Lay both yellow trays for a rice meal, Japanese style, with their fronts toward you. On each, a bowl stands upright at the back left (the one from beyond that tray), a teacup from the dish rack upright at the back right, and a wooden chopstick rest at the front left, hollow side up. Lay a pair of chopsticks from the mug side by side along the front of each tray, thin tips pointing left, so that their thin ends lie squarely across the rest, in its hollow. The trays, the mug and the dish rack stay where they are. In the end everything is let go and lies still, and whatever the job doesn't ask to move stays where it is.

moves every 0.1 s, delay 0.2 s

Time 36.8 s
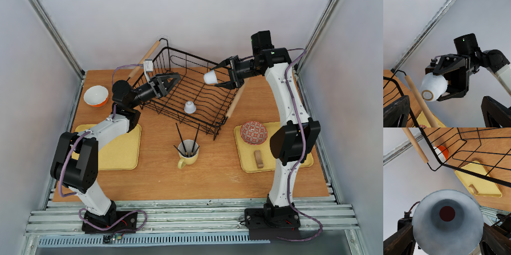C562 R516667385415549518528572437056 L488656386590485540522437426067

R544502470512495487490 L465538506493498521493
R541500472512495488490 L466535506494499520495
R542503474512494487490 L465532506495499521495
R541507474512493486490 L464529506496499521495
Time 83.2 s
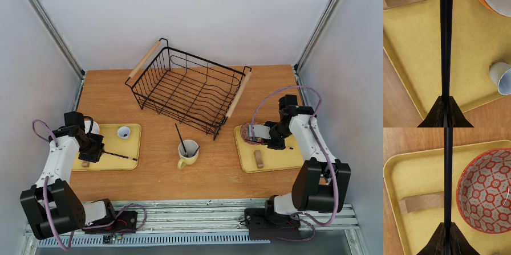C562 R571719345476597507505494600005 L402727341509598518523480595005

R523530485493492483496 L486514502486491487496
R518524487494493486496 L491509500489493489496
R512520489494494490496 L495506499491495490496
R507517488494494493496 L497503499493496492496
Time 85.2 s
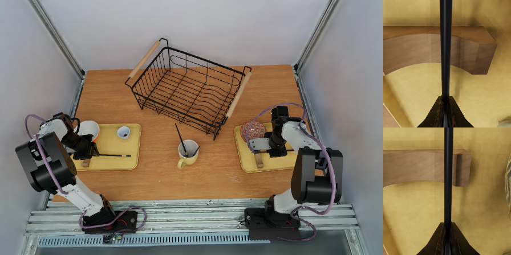C562 R582735344504600503494497600005 L392743342528596498504501600005

R499501493497499501496 L501497498
R499500496 L501497499
L500498500
hold
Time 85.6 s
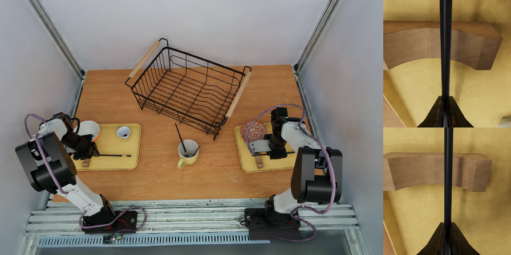C562 R582736341504600499492502600005 L393742341529595497504502600005

hold
R500499502
hold
R500499502
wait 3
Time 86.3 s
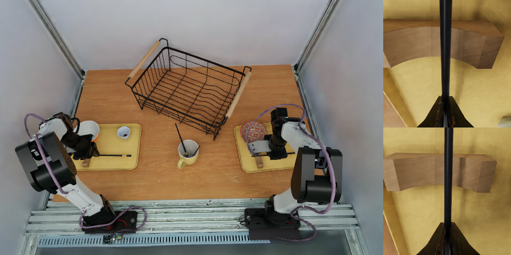C562 R582736340504600498492502600005 L393742341530595497503502600005

hold
R500501502 L499501501
R500504502 L499504501501500500496
R500506502502501500496 L498506502
R501508503 L497508502
R501509502 L498509502
R500508503 L498510501
R500507502 L499510500
R500507502 L500511499
R500506501 L500511498
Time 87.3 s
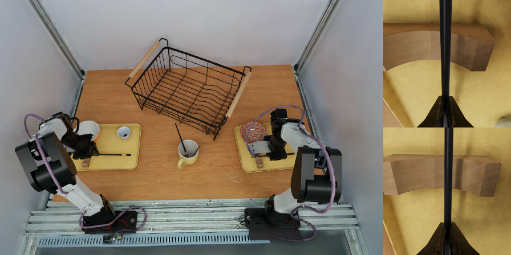C562 R581737340504600498492502600005 L392742342529596498503501600005

R500506501 L501512497
R500505500 L501512497
R500505500 L501512496
R500504500500501500514 L501512495498501498514
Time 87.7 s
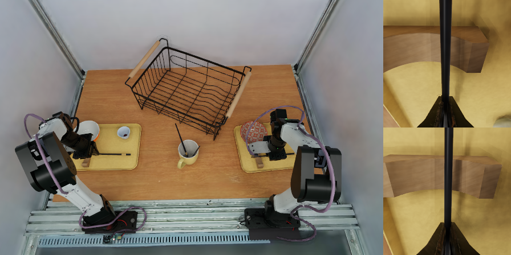C562 R582738341504600499492502600005 L392742343528596499503500600005

R500504500500501500510 L501511495498501498510
R500503501500501500508 L502510495498501498508
R500502500 L502506497
R500498500 L501498499
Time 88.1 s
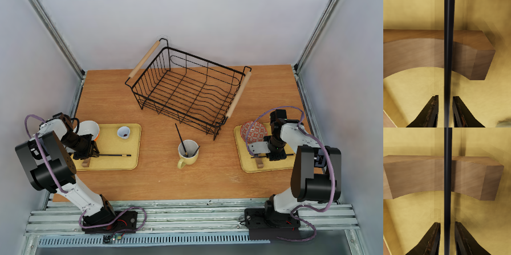C562 R582739341504600498492502600015 L392744342530596498502502600015

R500495499 L500492499
R499487498500501501500 L502483497503503501500
R497480498501501503500 L504473495506505502500
R494472497502501507500 L510465493510510504500
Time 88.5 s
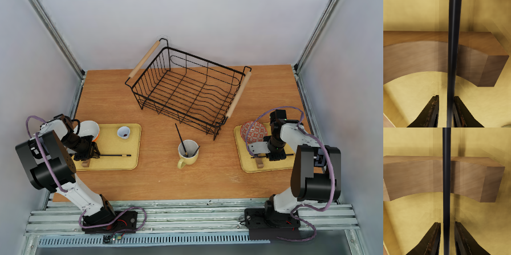C562 R582739341504600499492502600015 L392745341530595497504502600014

R490464498503501510500 L516460491513513506500
R486462499503501514500 L524464489515517506500
R482465496502500517500 L530469490515519507500
R478469493502500519500 L534475491515520507500
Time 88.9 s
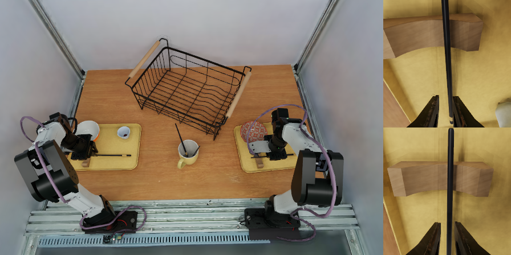C562 R580734340498600500493500600015 L393736341525597506511491599014

R474471491502499520500 L534477494517520507500
R472470492502499521500 L533478496518520508505
R471470495503499521500 L532478498519519508505
R470471496503499521505 L532479501520519508506
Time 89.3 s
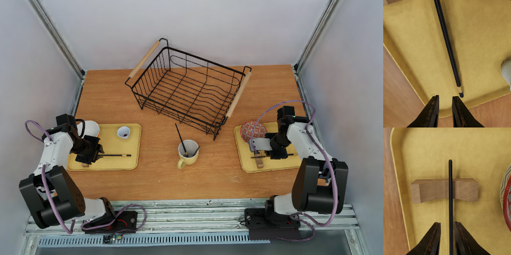C562 R574728338483598501495498600015 L404729338521597515530479593015

R469472495504499521505 L531480501520519508500
R468471495504500521507 L531481502520518509505
R467471496504500522500 L530481502521518509500
R466473495504500522505 L530481503521517510500
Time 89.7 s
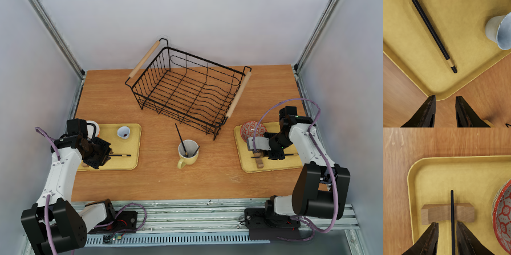C562 R567724336466594502496497600019 L415723338520594528549466580021

R465475494503500522500 L528482504521516510500
R465476493503501523500 L529482505522515510505
R463478491502501523500 L528482506522514510505
R462480491501501523505 L528481507522513509505
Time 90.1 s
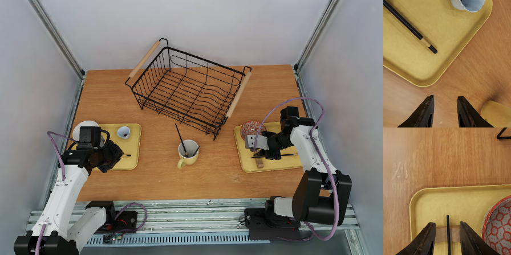C562 R559719336450586506497492600024 L427718337521589540568457560024

R461479493502500523505 L528479508523512508500
R462479496503501523506 L528479509523511507500
R463479497503501524500 L529479510524511507500
R463478498504501524500 L530477511525511506500
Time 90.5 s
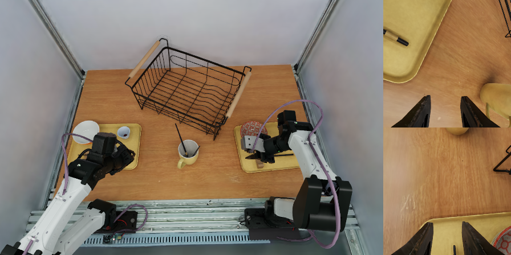C562 R550716332435576505499492600029 L439714336524583550582455536029

R463478499504501524500 L531476512525511506500
R463478500504501524500 L531476513526511505500
R463477501504501524500 L532475513526511505500
R464477502505501524500 L533476514526512505500
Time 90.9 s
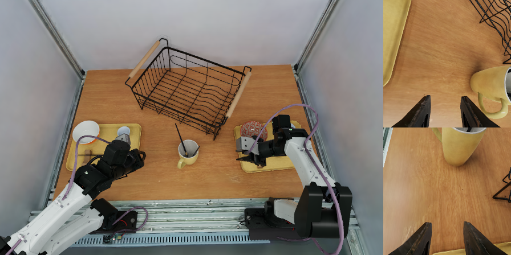C562 R540715330423563507502491600031 L450710335529575559589456512029

R464477503505501524500 L535475514527512505500
R465476504505501524500 L536475515527513505500
R465476506505501524500 L537475514527513504500
R467476508506501524500 L536474516526513503500
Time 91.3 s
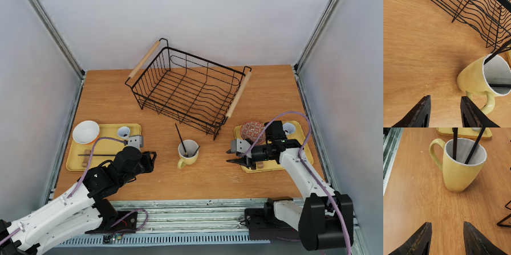C562 R530714329413548509505491599031 L462707336535567566592463489029

R470476509506501522500 L534475517525512501500
R475474510507501519500 L529476516522510500500
R478473510508500516500 L524477515520508499500
R482475509508500514500 L521478513517507498500
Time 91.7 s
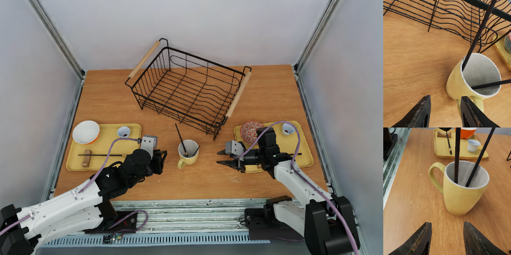C562 R521714328406533511509493599031 L472706338541559570591474469029

R485480507506499511500 L518477512515505496500
R487483506506499509500 L517480511513505496500
R488484505506499508500 L515482510511504496500
R489486504506500507500 L514484510510504496500
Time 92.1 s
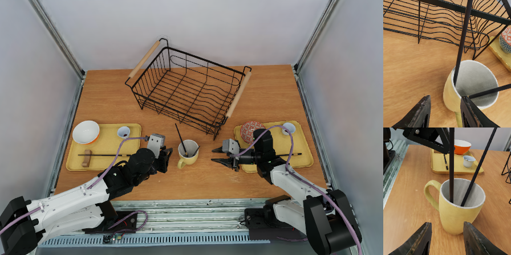C562 R516712330403523512511492599031 L477706341544553573589481460029

R491488504505500505500 L513484509509503496500
R493488505505501504500 L511484509508502495500
R495489506505501503500 L508484508507501495500
R497491505505501502500 L505483507506500495500
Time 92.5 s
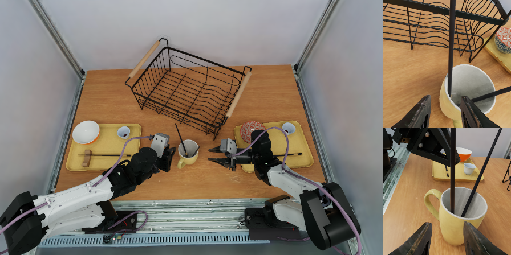C562 R513711330402518511510492599031 L481706342547550573588484455029

R498493504504501502500 L504484506506500495500
R498493503504501502500 L503485505505499495500
R498493503504501501500 L503485505505499495500
R498495503503501501500 L503486504505499495500
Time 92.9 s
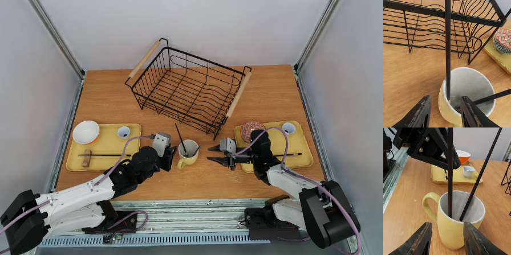C562 R512710330402516512510491599031 L481705343548549573587485453029

R499496502 L503487504504499496500
R500496502 L502490503503499497500
R500498501 L501493502
L500495501
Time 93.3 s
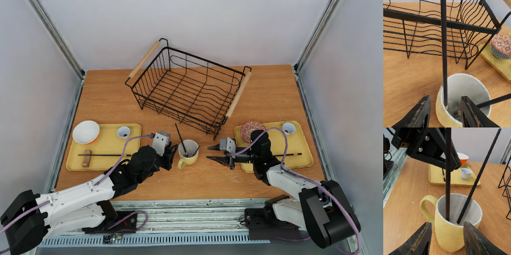C562 R511709331402515513511489599031 L482703344549546574586483453029

L499497501
L499498500
L499498500
L499498500
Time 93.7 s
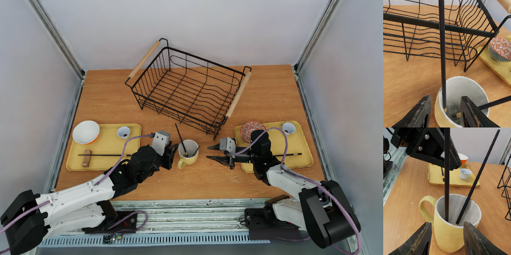C562 R511709331402515513511488599031 L483702344550545574586483453029

hold
hold
hold
hold
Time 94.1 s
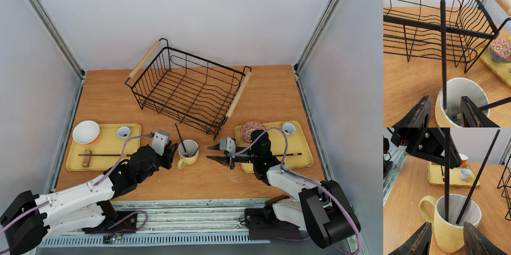C562 R511709331402515513511488599031 L482701344549544575587483453029

R496500501 L502502503
R493500501 L504503506
R486502502 L508506511
R482503505 L511507516
R486502507 L510502514
R487499509 L512497514502501497500
R488495511503502501500 L514491513502502495500
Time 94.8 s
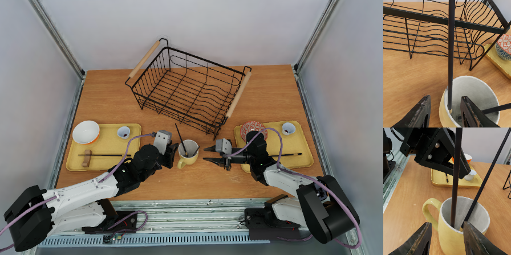C562 R507710330402516511509490599031 L482706347546547575588485455029

R486495510503502502500 L515492513502502495500
R489495509503502501500 L513493510502502496500
R491495508503502502500 L512493508502503496500
R491494508503502502500 L511493508502503496500
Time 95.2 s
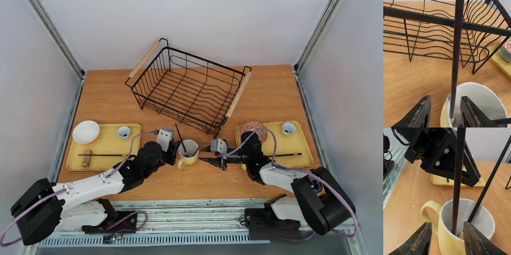C562 R504712330402517511509490599031 L484707350546547575588485455029

R489495509502501501500 L512494510501502497500
R490495508 L511495509501502497500
R491494508503501501500 L511494508501502497500
R493495507 L510494507501502497500
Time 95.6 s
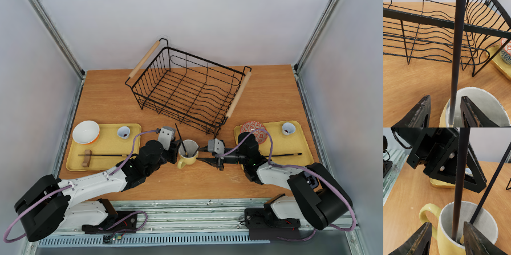C562 R502712331402516511510490599031 L486708352547546575588484455029

R495497506 L509494506501502497500
R496496506 L508493505501502497500
R497495506 L507493503501502497500
R497495506 L506493503501502498500
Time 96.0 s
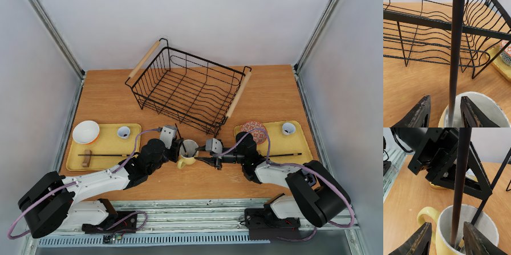C562 R500712331402516512510489599031 L487708353547546575588484455029

R497495505 L506494503501502498500
R497496504 L506494503501502498500
R498497502 L505495502
L504497501
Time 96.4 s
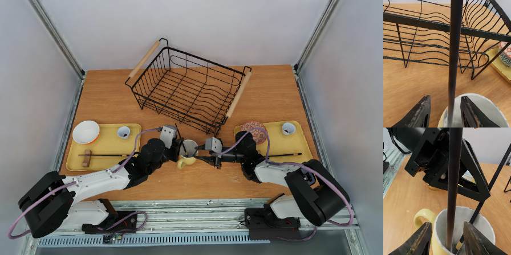C562 R500711332402516512511488599031 L487707353548545576588484454029

L502499500
hold
hold
hold
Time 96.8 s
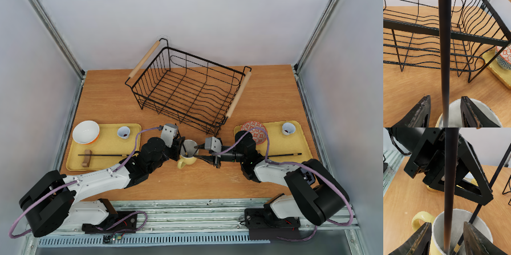C562 R499711333402515513511487599031 L488706354549544575587483453029

hold
R500501500499500500469 L500500501500500500470
R500501500499500500469 L500500501500500500470
R500500500499500500484 L500500501500500500485
hold
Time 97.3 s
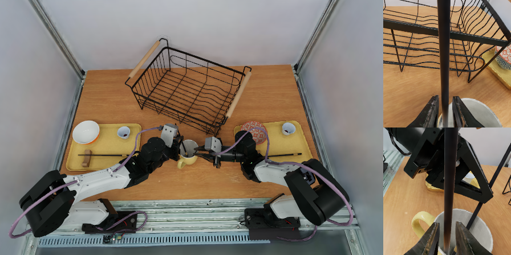C562 R499711333402515513511488599011 L488706354550544575587483453010

R501495500 L499494501
R501491499 L499488501
R502478498 L497472502
R503466496 L495459502
R505456494 L491445501
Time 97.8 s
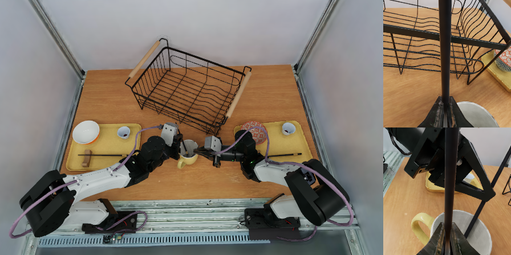C562 R499709333402515513511488599005 L489704355550543575586482453005

R506454493 L489442500497500502496
R508462492495500495496 L481456496492497503496
R510469492492500493496 L474470493488495503496
R518482493491500487496 L463492488482491502496
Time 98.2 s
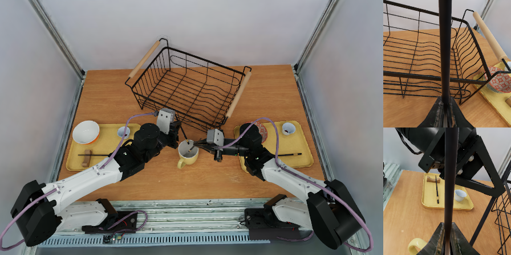C562 R499689333401510514512482598005 L488679358551537578586480454005

R525492494491500483496 L455504485478488499496
R534508495492499479496 L450515484476485496496
R540521493491498476496 L449520483475484494496
R542532490491497474496 L450525483475483493496
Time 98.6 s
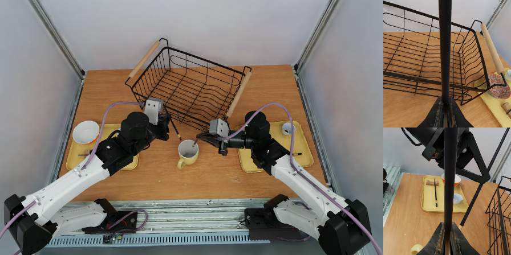C562 R504678334403519516513483598005 L476674357543545578590473466005

R542536487491495474496 L452526483475483493496
R542538485491494475496 L454527483475483492496
R542538484491494476496 L456528483476483491496
R542536484492495476496 L458529483476483491496
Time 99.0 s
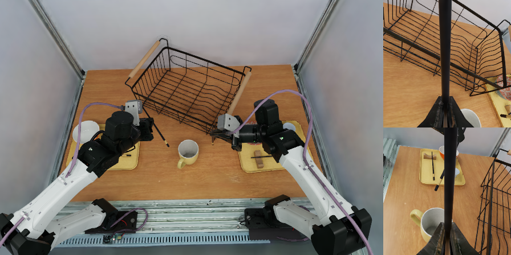C562 R516681336410539517511483598005 L461678356534556576592463486005

R541533485493495476496 L460530483476483491496
R541532486494496476496 L462532482476483491496
R542531487494496476496 L464533482476483491496
R542532487494496477496 L466533482477484490496
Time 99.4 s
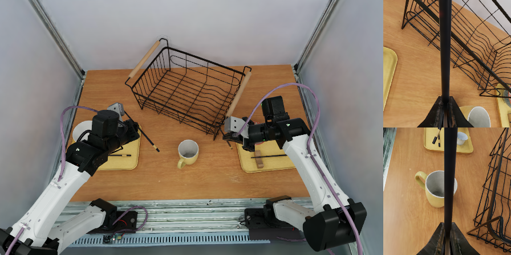C562 R528689336420559514507486599005 L446685354525567570588455512005

R542530488494496477496 L467534481477484490496
R541530488494496477496 L468536482476484490496
R541529489494497477496 L471539481475484490496
R541529489494497477496 L473541481474485490496
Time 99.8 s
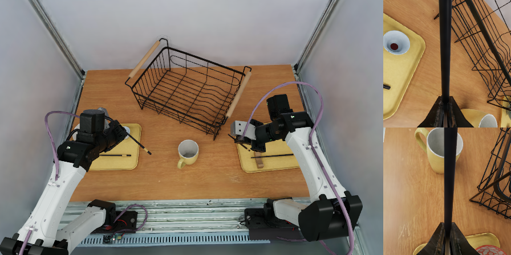C562 R539696336435575512503487599005 L432692352518576563579451536005

R542529490494497477496 L474540480475484489496
R541530490494497476496 L475538480475484489496
R541530490493498476496 L476537480476484489496
R541532489492498476496 L478537480475484489496
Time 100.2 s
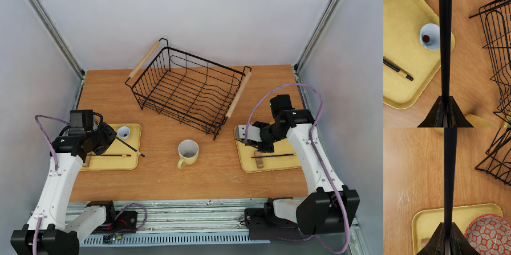C562 R551703337453588510500488599005 L420702350514585551567454559005

R542535488492499477496 L478535481476484488496
R542538488491499477496 L480533481477483488496
R541538489492499477496 L480531482478483488496
R540537491493498476496 L482529483478483489496
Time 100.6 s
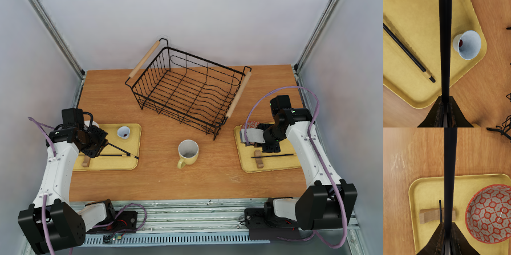C562 R561709338473596508497490599005 L410714347514592535550463578005

R540537491493498476496 L483529484478482489496
R539537491494498476496 L484529483477482488496
R538537491494499476496 L484528482477482488496
R533536491494499478496 L486527483478482488496
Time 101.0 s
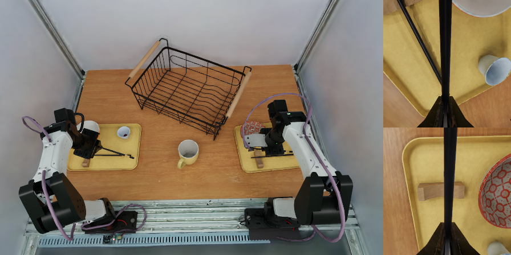C562 R571718338494600506495494600005 L401724344517596522533474591005

R528532492494499480496 L491524482479484489496
R521527492495498484496 L497519482482487490496
R515522491495498487496 L501515482484489492496
R511518489495499490496 L503512483486491493496
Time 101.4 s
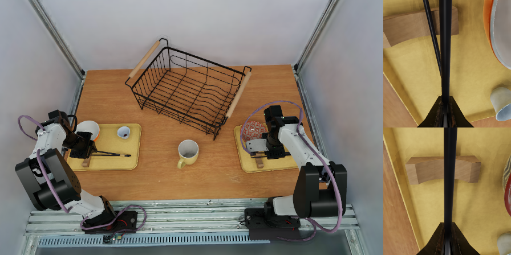C562 R579727339513599504495497600005 L393733343522597510516487598005

R509516488495499492496 L505511483487492493496
R508515486494500494496 L505510482488493494496
R506513484494500496496 L506506482489495494496
R505512484494500497496 L507506484491496495496
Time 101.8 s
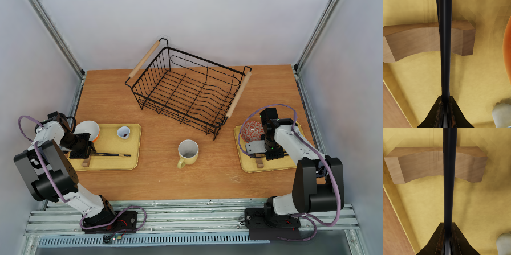C562 R581730340521598505493497600005 L391737342525597505508493599005

R504513483494500497496 L508507485491497495496
R504513483493500497496 L509508484491497496496
R504513482493500497496 L508508485492497496496
R504512483493500498496 L508507485493497496496
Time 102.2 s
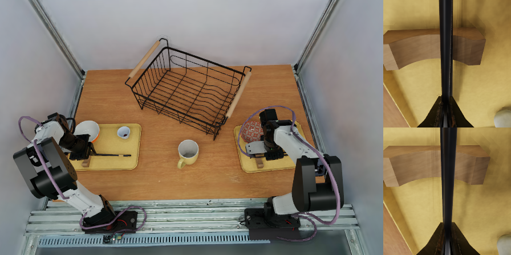C562 R581732341523597506493496600005 L390739341526596503506496600005

R504510482493500498496 L509506484493497496496
R504509482493500498496 L510505483492498496496
R504508482493500498496 L511505482492498496496
R504508481493500498496 L511505481491498495496
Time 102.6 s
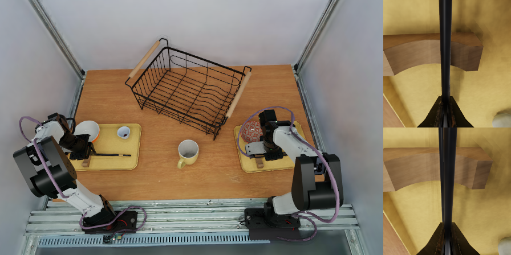C562 R581733341523597506493496600005 L390740342526597504505495600005

R504508481493500498496 L511505481491498495496
R503506483493500498496 L511505481492498495496
R502503489496500499496 L510504483493499496496
R502501493497500499496 L507501488495499497496
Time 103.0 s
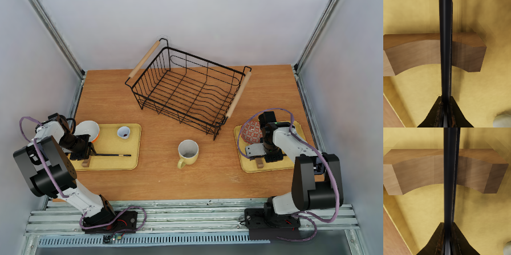C562 R582734339524597504493498600005 L390740341527596502504497600005

R501501494 L504499495
R501500496 L502499499
R500500498 L500499500
hold
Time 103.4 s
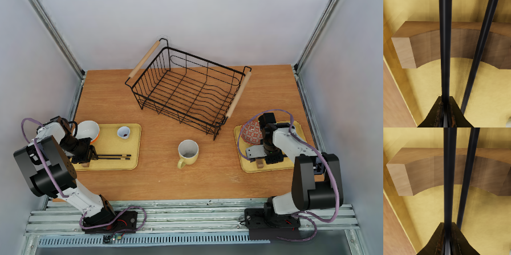C562 R582735337525597501493500600005 L393741337530595497503502600005

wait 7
R500502501 L500502503
R500505501 L499504505
R500507501 L499507507501500499496
R500509502501500499496 L499509508
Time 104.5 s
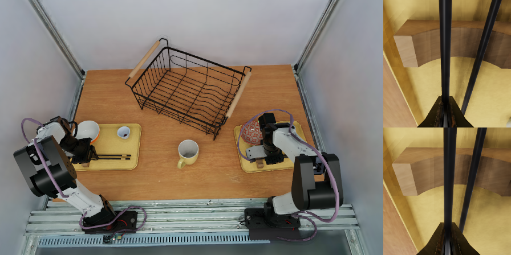C562 R582735337525597500493502600005 L393741337530595497503503600005

R500508504 L499510508
R500506505 L498509508
R499504506503500500496 L498507507
R499503506503500500496 L499507506
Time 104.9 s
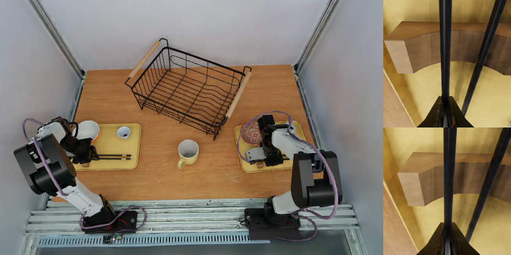C562 R582737335525597498493504600005 L393743337531595496503503600005

R499503506 L499507504
R499503505 L500507504
R499503505 L500507503
R499502505 L500506503
